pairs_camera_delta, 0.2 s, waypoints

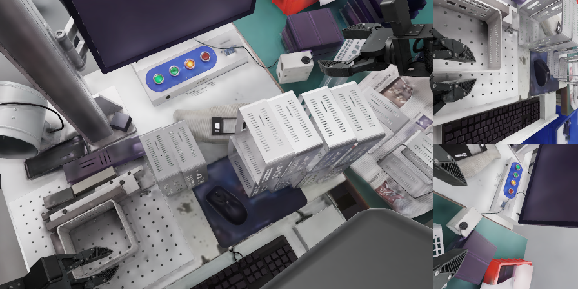R 268 -237 785, -62 -23 75, 61 -74 28, 108. L -241 267 730, 62 -5 79, 49 81 -33, 34. Camera 811, 0 -38 -93

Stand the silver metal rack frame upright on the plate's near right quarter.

L: position x=-9 y=+1 z=-11 rotation rx=+0.0 ry=+0.1 rz=-0.1 grip=+1
